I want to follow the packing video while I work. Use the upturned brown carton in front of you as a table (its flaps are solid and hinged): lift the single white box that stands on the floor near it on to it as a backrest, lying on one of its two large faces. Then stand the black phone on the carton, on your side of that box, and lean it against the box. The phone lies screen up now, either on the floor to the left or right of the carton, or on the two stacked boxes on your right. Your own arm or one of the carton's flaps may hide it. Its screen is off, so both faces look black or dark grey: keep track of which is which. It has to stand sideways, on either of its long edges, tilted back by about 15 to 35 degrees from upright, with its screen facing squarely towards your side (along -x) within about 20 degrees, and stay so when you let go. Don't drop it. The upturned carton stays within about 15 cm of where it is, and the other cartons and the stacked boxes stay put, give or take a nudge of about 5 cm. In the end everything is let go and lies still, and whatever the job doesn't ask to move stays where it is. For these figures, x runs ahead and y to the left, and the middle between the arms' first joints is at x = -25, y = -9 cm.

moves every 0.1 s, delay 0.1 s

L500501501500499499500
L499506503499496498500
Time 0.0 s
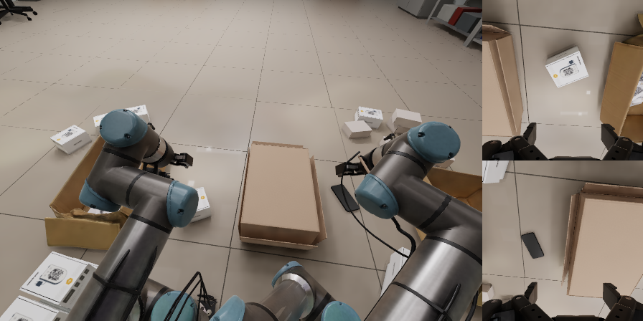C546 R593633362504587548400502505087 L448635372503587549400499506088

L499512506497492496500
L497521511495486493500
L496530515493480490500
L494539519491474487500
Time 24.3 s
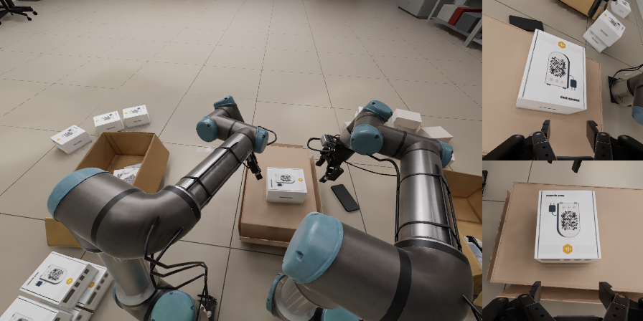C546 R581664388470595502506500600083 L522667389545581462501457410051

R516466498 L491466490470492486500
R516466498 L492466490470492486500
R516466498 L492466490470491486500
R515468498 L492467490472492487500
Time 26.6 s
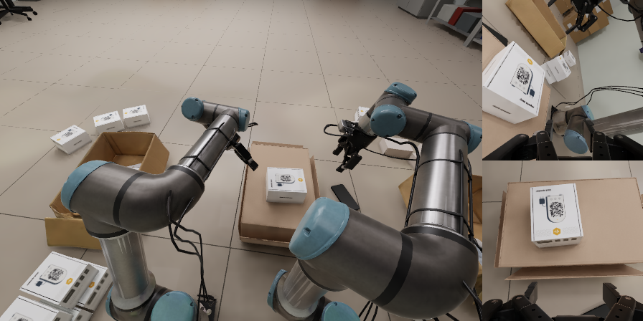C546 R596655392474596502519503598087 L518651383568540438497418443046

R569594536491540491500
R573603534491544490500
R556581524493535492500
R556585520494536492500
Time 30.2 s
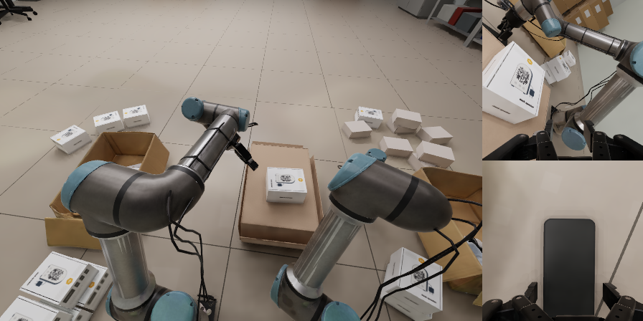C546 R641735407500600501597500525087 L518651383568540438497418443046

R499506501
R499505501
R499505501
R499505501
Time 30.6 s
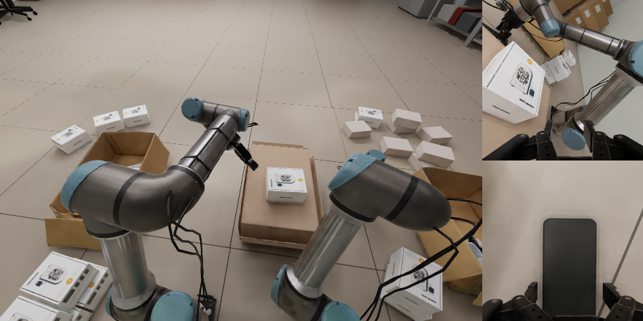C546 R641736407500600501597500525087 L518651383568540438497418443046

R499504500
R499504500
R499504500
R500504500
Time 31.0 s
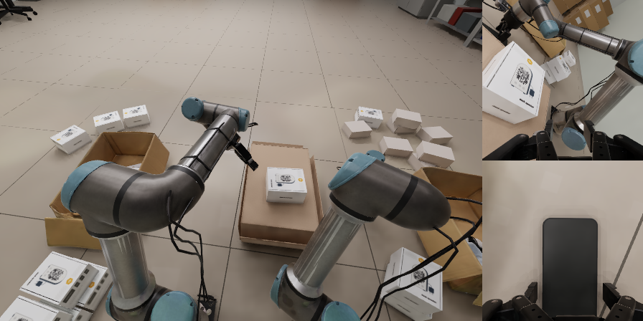C546 R641737407500600501597500525087 L518651383568540438497418443046

R500504501
R500504501
R500504501
R500504501
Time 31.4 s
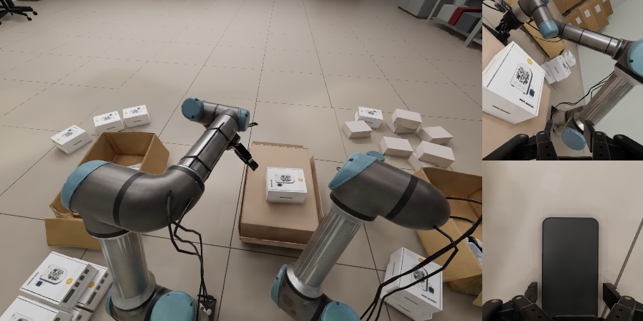C546 R641738407500600501597500525087 L518651383568540438497418443046

R499504500
R499503500
R499502500
hold
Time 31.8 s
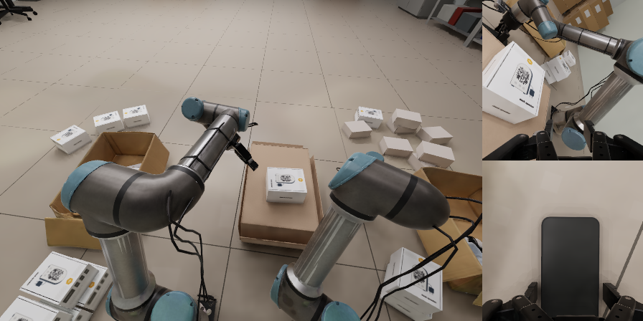C546 R641739407500600501597500525087 L518651383568540438497418443046

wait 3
R500500500500501500494
R500499500500501500494
R500500500500501500460
R500500500500500500460
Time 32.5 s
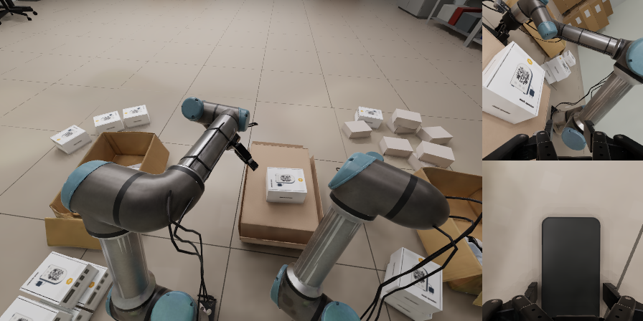C546 R641740407500600501597500524085 L518651383568540438497418443046

R500500500500500500460
R500499500500500500460
R500496499500500500460
R500496499500500500460
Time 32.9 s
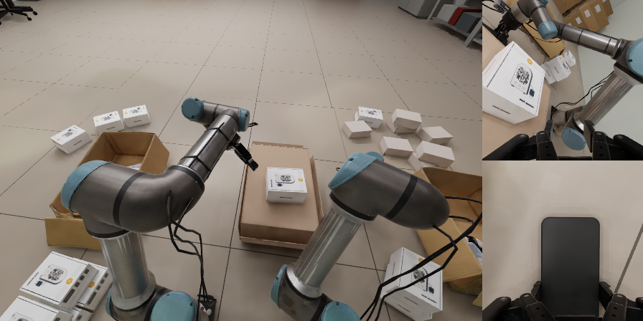C546 R641740407500600501597500524076 L518651383568540438497418443046

R500487499500500500460
R501478500
R501459500
R501441501
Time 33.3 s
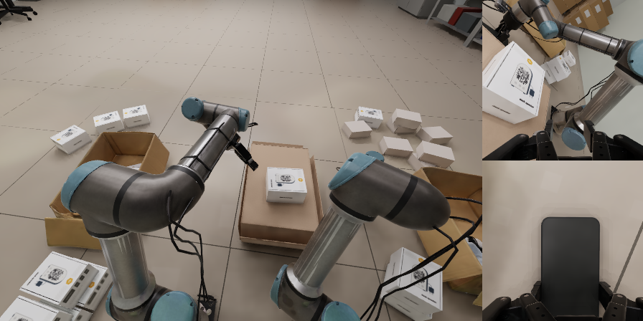C546 R641738406500600500597500524076 L518651383568540438497418443046

R501426500
R500417498
R499413496
R497411493
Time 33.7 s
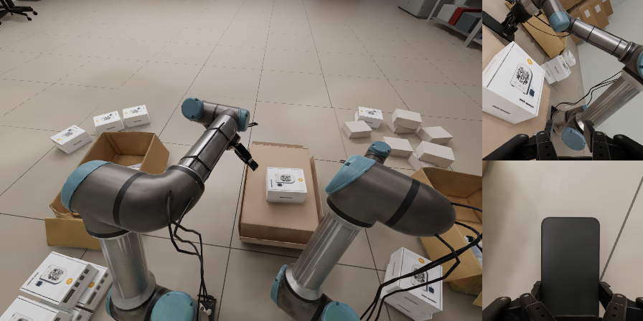C546 R641722406500600500597500524076 L518651383568540438497418443046

R496411490
R495411488
R494415486
R494419486
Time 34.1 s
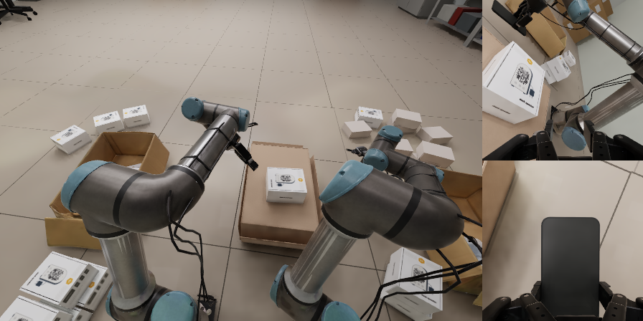C546 R640702404500600500597500524076 L518651383568540438497418443046

R495440489
R497459492
R499476495
R500487498
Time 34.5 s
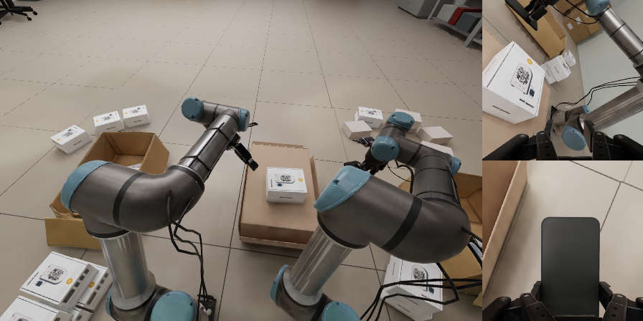C546 R638687402500600500597500524076 L518651383568540438497418443046

R501492499
R501495500
R501498500
hold
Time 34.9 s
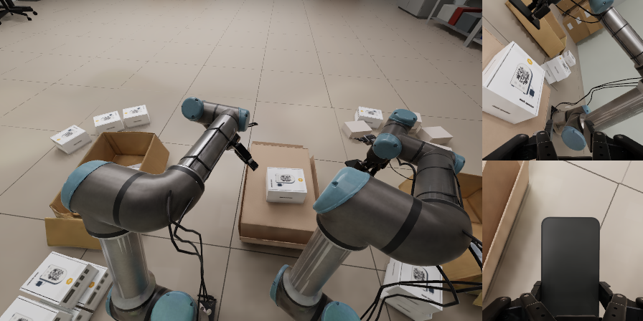C546 R638684401500600501597500524076 L518651383568540438497418443046

hold
R500502500
R500502500
R500502500
R500502500
R499502500
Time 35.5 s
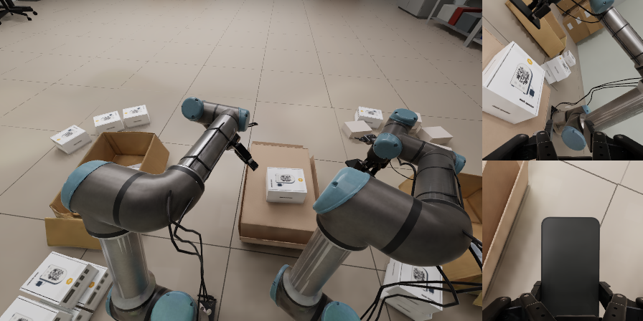C546 R638683401500600501597499524076 L518651383568540438497418443046

hold
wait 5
R492496501501497499490
R469487504503489497490
R434474505508477493490
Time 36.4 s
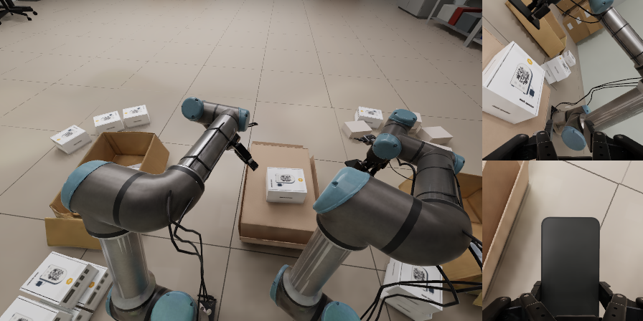C546 R638684401500600501597500525076 L518651383568540438497418443046

R395459502513463488490
R407464501512468490490
R380458492516459486490
R360455478519451484490
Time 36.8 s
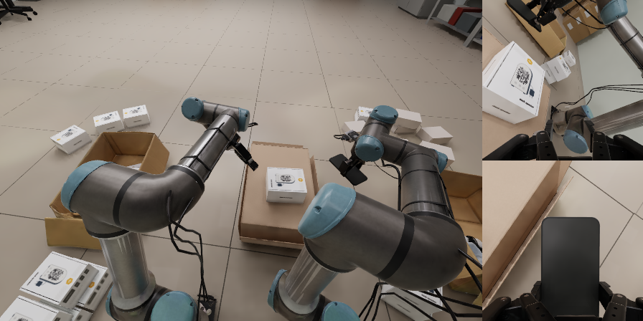C546 R618677402506599510588490546076 L518651383568540438497418443046

R384463479516459487490
R368462464519452484490
R404473469515464488490
R391473455518458486490
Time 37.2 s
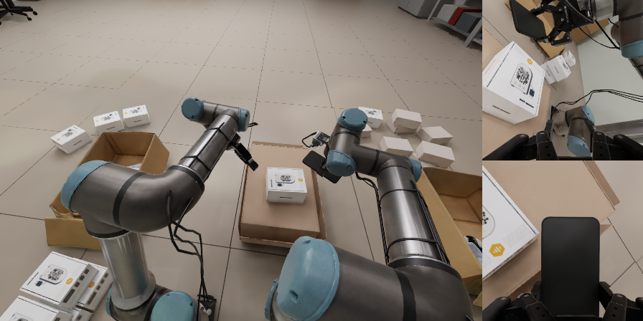C546 R588667397511596527564473572076 L518651383568540438497418443046

R386475443520455484490
R408481451517463487490
R410484445518462487490
R423488446516466488490
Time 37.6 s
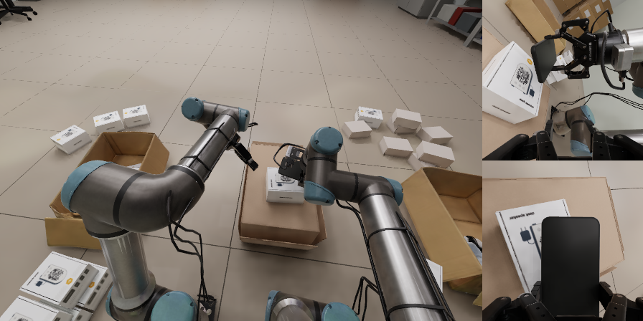C546 R563662386509589544533455583076 L518651383568540438497418443046

R438491454514472490490
R457494466510480493490
R474496479506488496490
R487497489503494498490
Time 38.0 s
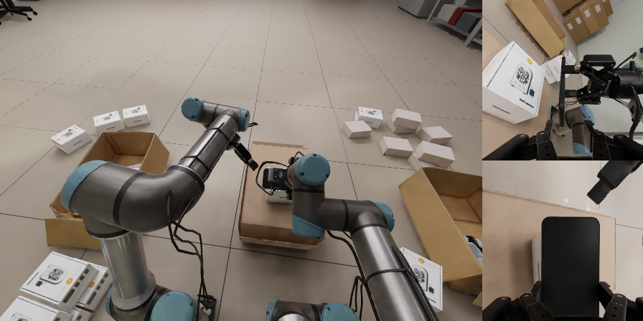C546 R547659375504583556508444582076 L518651383568540438497418443046

R494498495502497499490
R497499498
R499499499
hold
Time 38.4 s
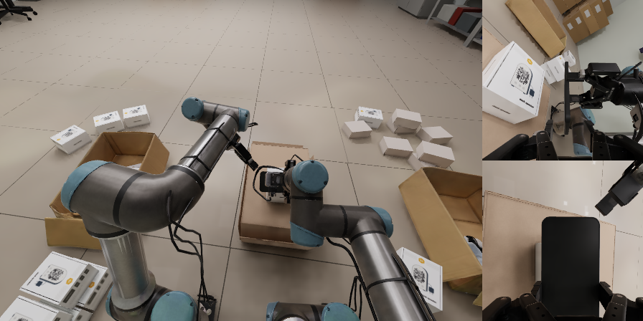C546 R545659373503582558505442582076 L518651383568540438497418443046

hold
hold
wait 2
L504502497500500500494
L507504494500500500494
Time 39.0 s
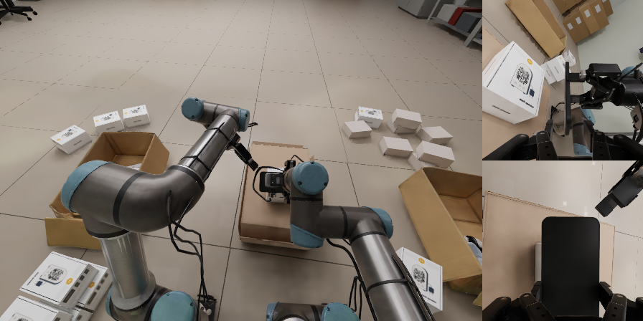C546 R544659373503581558504442581076 L518651383568540438497418443046

L510506492500500500494
L510506491
L510506491500500500494
L510505491
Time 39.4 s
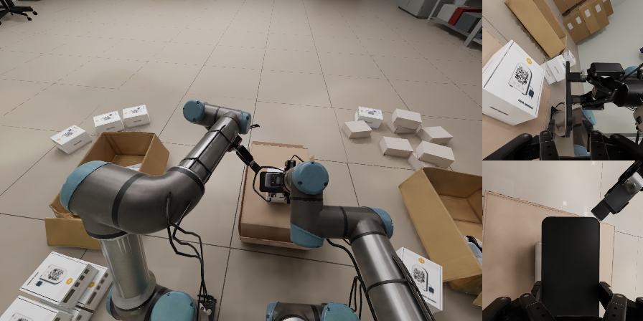C546 R545659373503581558504442581076 L520652382568540438497418443040

L509505491
L509505492
L508504492
L507504493
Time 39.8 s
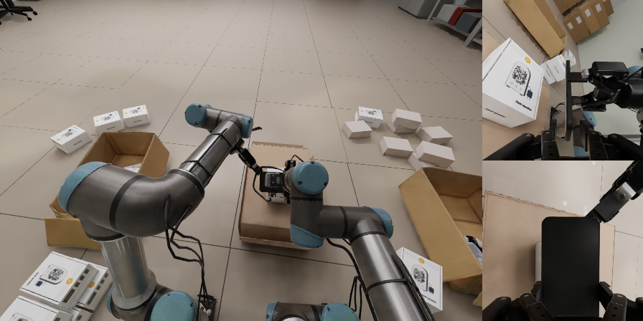C546 R545659373503581558504442581076 L522653380568540438497418443036

L506503494
L505503495501500500494
L505502495501500500494
L505502496500500500494
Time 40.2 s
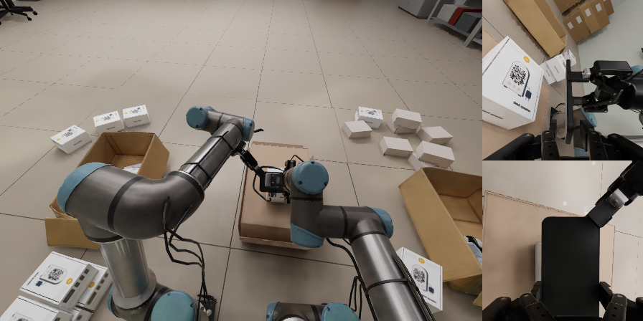C546 R545659373503581558504442581076 L523654378568540438497418443036

L505502496
L504502496
L504502496
L504502497
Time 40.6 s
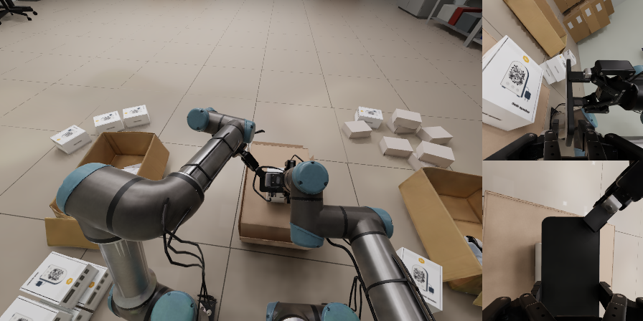C546 R545659373503581558504442581076 L525655377568540438497418443030

L503501497
L503501497
L503501497
L503501497
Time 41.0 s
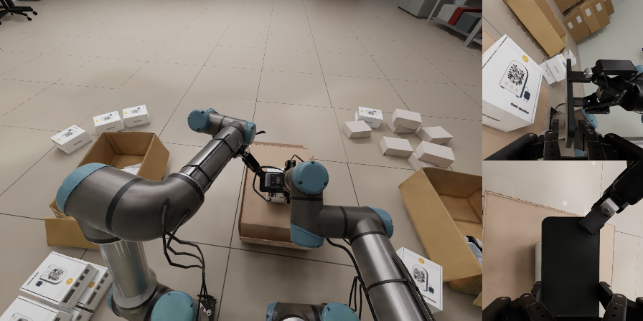C546 R545659373503581558504442581076 L525655377568540438497418443030

L503501497
L503501497
L503502497
L503502497
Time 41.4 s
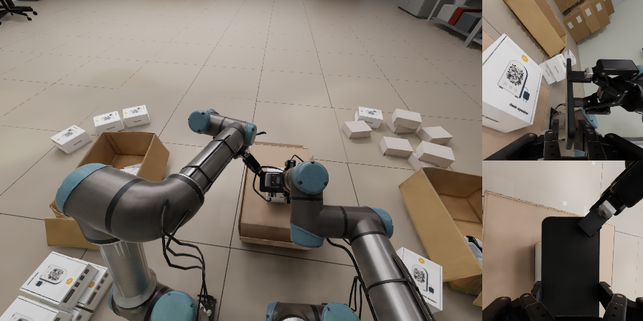C546 R545659373503581558504442581076 L526656376568540438497418443030

L503501497501500500471
L502501498501500500471
L502500498501500500471
hold
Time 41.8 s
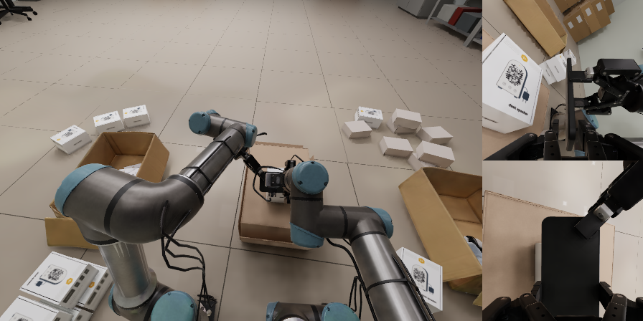C546 R545659373503581558504442581076 L526656376568540438497418443024

L501500499500500500481
L501500499500500500490
L500500499500501500490
L500500500500501500490
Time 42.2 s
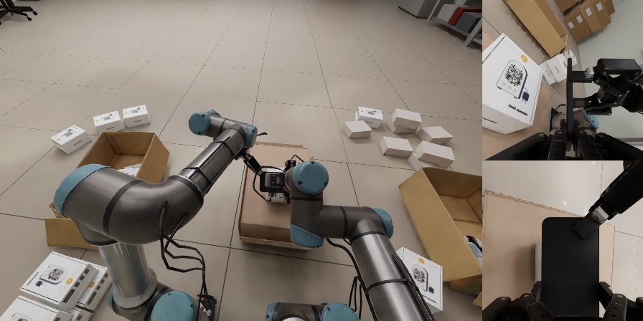C546 R545659373503581558504442581076 L527656375568541439497418443010

R500500500500500500514
R499500500500500500512
R499500500500500500512
R500499499500500500512
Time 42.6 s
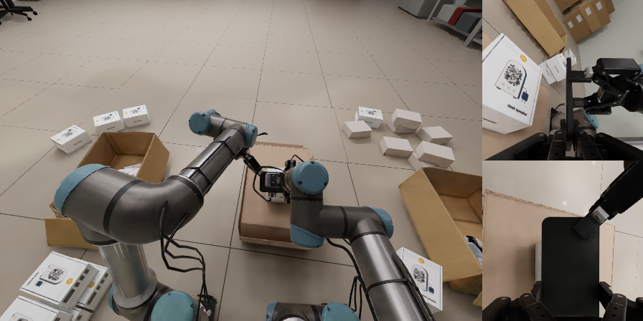C546 R545659373503581558504442581076 L527656375567541438497418443010

R500490493500500500512
R500480487
R506463480
R512449476
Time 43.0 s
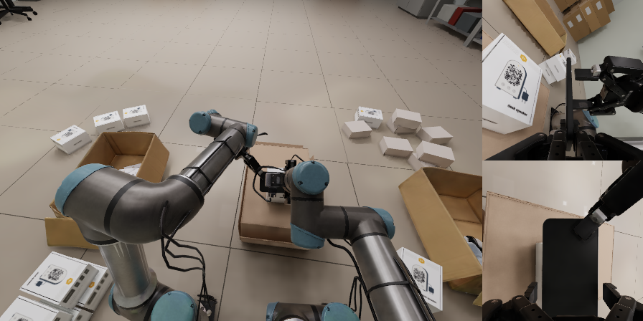C546 R545657371503581558504442581087 L527656375567541438497418443010

R522438478
R530432480
R533433483
R534435486
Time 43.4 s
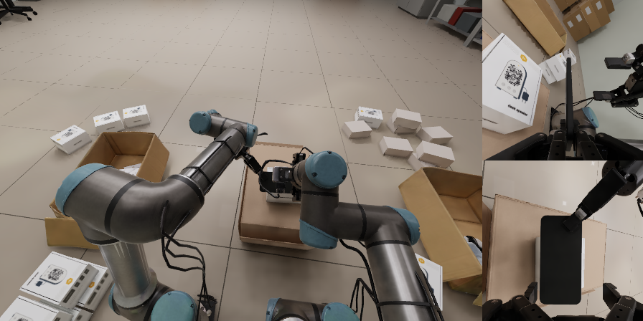C546 R549643367503581558504442581087 L527656375567540438497418443010

R526452490
R517468493
R510482496
R505491498
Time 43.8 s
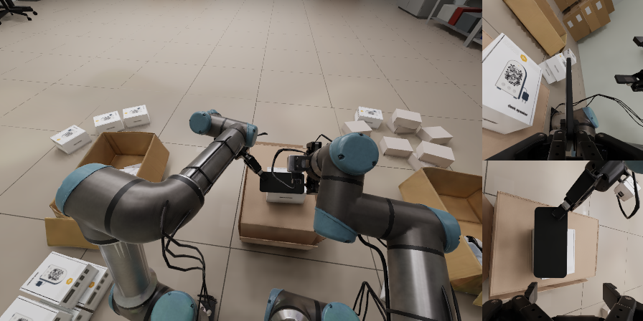C546 R556631364503581558504442581087 L527656375567540438497418443010

R503496499
R501498499
hold
hold
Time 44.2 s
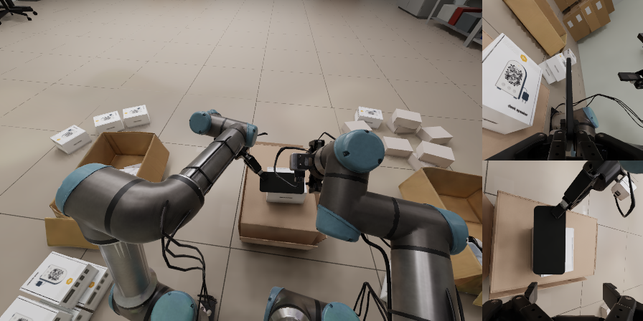C546 R556629364503581558504442581087 L527656375567541438497418443010

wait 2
L500501499
L500505499503500500490
L501511498506500500490
L501518497510501500490
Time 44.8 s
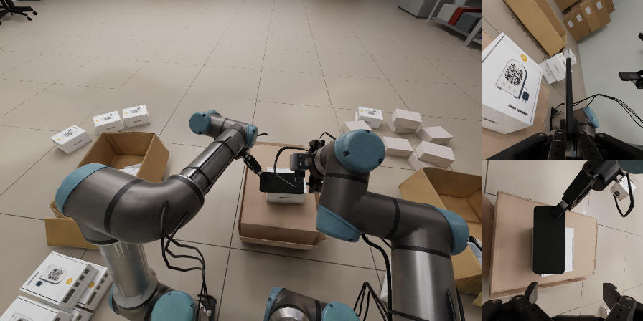C546 R556629363503581558504442581087 L527657375567541438497418442010

L501526495514502500490
L501531494518502500490
L501535494521502499490
L501537494523501499490
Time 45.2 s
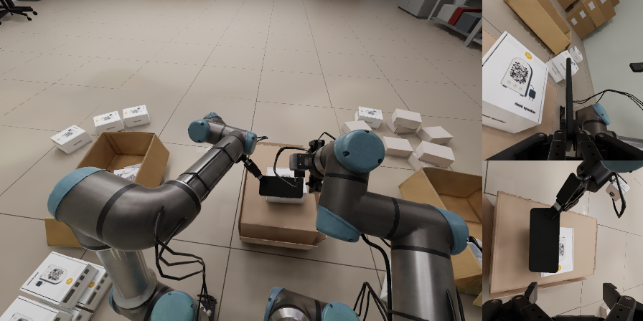C546 R556629363503581558504442581087 L527662374567547442496425434010

L501538494524501499490
L501536494525500499490
L501533494525499498490
L501529494524499498490
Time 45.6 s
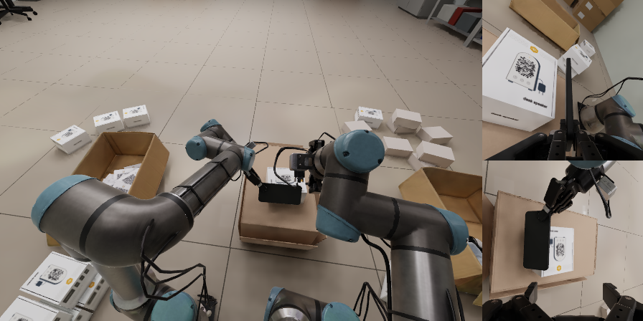C546 R556629363503581558504442581087 L527671373567557452495439421010

L501525495522498497490
L500520495520498497490
L500515496516498498490
L500511496512499498490
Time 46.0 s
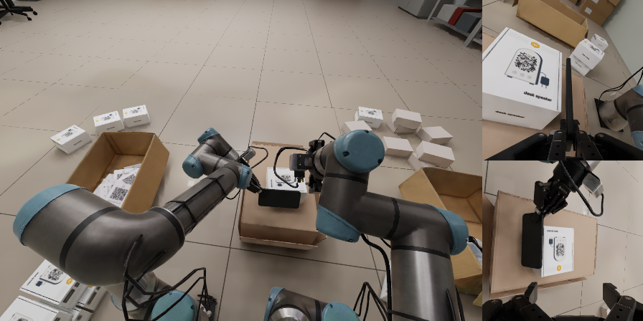C546 R556629363503581558504442581087 L527677372568564464495455411010

L500507498508499499490
L500504498505500499490
L500502499
hold
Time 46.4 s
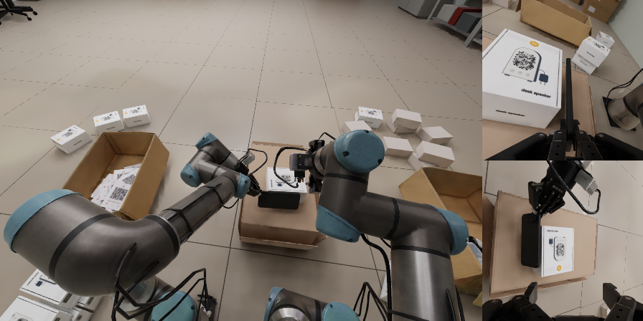C546 R556629363503581558504442581087 L527679371570565470495463407010

hold
hold
hold
L501501501
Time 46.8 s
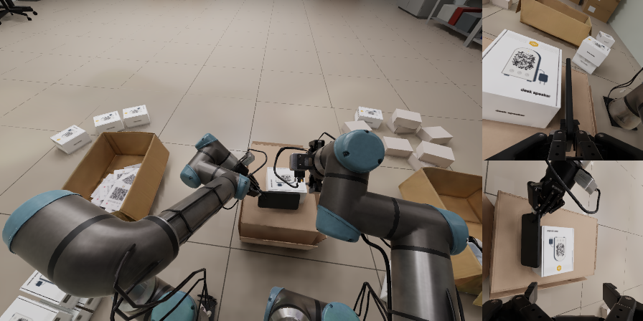C546 R556629363503581558504442581087 L527680371570566471495464407010

L501501501
L500502502
L500503502
L500504502
L500504502
L500504502
L500504502
L500504502
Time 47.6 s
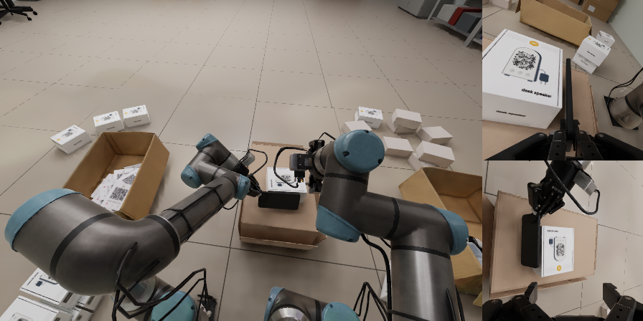C546 R556629363503581558504442581087 L527680371570566471495464407010

L500504502
L499505502
L499504502
L499504501
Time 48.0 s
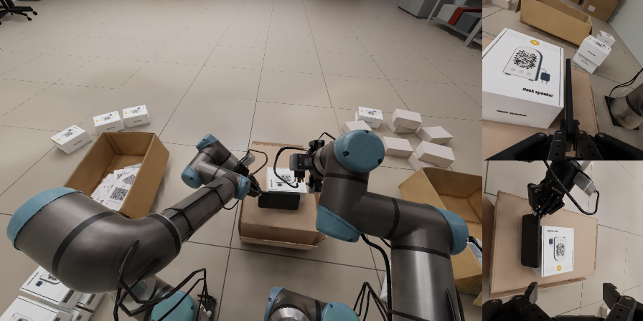C546 R556629363503581558504442581087 L527681372570566471495464407010

L499504501
L499505501
L500504501
L500504501
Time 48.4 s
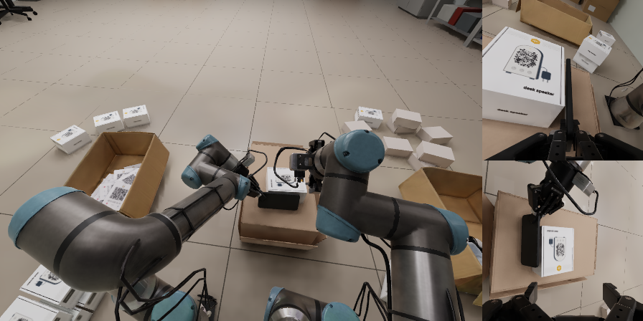C546 R556629363503581558504442581087 L527682372570566471495464407010

L500505501
L499505500
L499505500
L499505500
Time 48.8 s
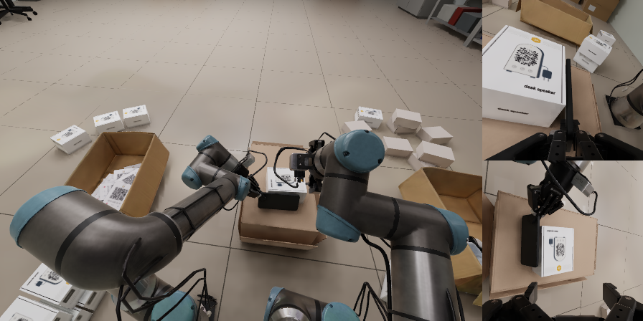C546 R556629363503581558504442581087 L527683372570566471495464407010

L499505501
L500504501
L500504501
L500505501
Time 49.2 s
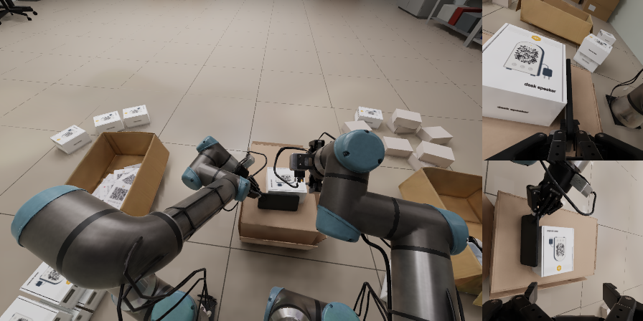C546 R556629363503581558504442581087 L527683372570566471495464407010

L500500500
hold
L499499500
hold
L499499500500500500524
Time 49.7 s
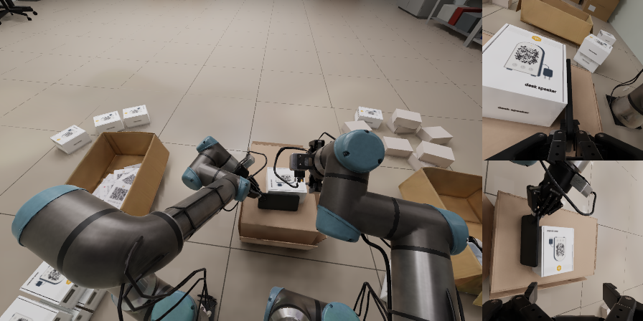C546 R556629363503581558504442581087 L527684372570565471495464407010

L500499500500500500524
L500499501500500500524
L500499501500500500524
L495495503500500500518
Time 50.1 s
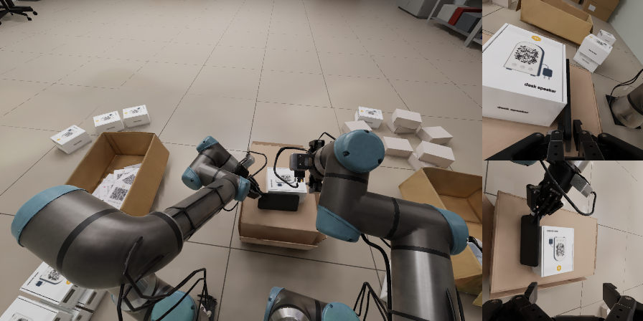C546 R556629363503581558504442581087 L527683372570566471495464407024

L490491505
L478480510
L469470514
L467457515500500500519
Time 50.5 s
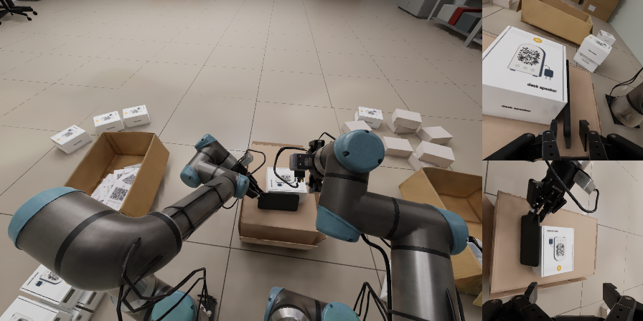C546 R556629363503581558504442581087 L525681373570566471495464407034

L467447514500500500518
L472440511500500500538
L476435508500500500538
L480436506500500500540
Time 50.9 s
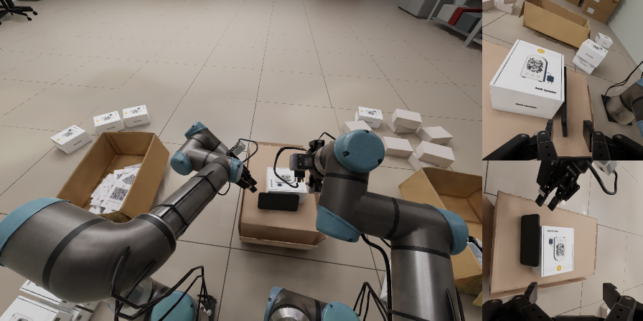C546 R556629363503581558504442581087 L517669377570566471495464407049

L483438505500500500535
L488454503500500500525
L492469502500500500515
L495483501500500500508
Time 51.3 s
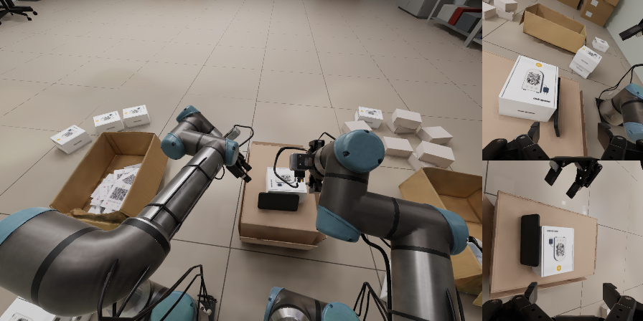C546 R556629363503581558504442581087 L513655378570566471495464407083

L498492500
L499496500
hold
hold
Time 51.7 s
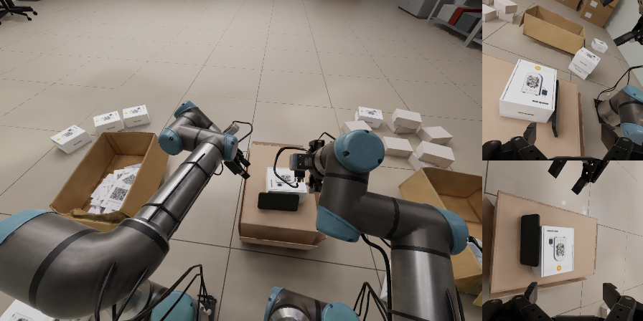C546 R556629363503581558504442581087 L512652378570566471494464407088

hold
hold
hold
hold
